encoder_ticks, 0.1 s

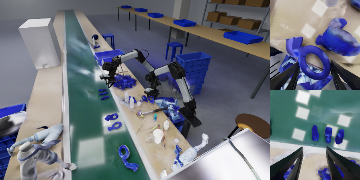R joints 9 132 125 -58 0 1, 540 -223 138, 42 6 -91, 15 -99 1, 57. L joints -70 125 89 -62 -18 -98, 179 -24 22, 25 22 -94, 47 -88 -8, 73. Camera 727 929 878, -30 -76 -57, -93 37 -1
2155,3545,3465,1387,2054,2054,57,1255,3470,3064,1346,1844,934,73

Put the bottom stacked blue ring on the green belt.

2155,3545,3465,1387,2054,2054,58,1277,3400,3130,1269,1847,968,33
